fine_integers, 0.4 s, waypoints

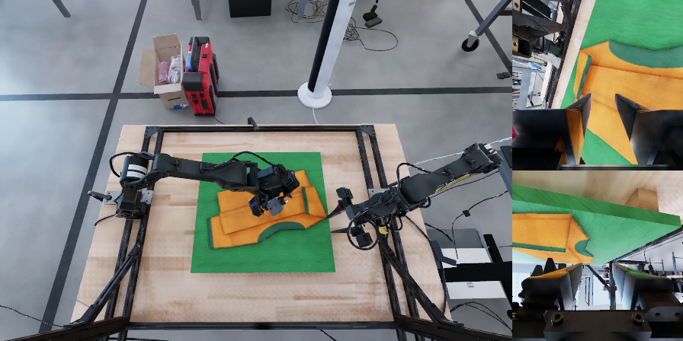R -81 -221 151, -19 76 -62, -97 -25 -1, 40. L 9 -81 133, -1 -62 -79, -41 72 -56, 35. Camera -259 9 931, 42 1 -91, 0 -100 -1
-8082,-22071,15051,-19203,14816,9175,4044,924,-8110,13252,5886,-27774,9524,3499

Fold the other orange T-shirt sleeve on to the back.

-4125,-18726,14933,-19740,15244,8674,3989,96,-2218,13609,12243,-24340,9200,3630
